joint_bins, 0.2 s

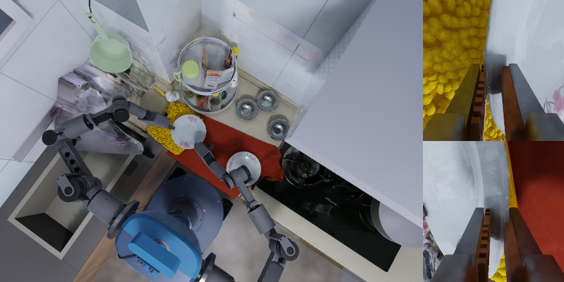R joints -8 94 -60 93 38 78, 407 132 64, 23 73 -65, -21 -61 -76, 6. L joints -4 22 -101 -122 63 -42, 412 287 66, 17 -64 -75, 20 -72 66, 7. Camera 306 -20 1308, 13 8 -99, 55 -83 0

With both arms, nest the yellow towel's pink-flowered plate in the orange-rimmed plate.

132 89 91 134 130 125 0 124 150 120 141 116 97 0
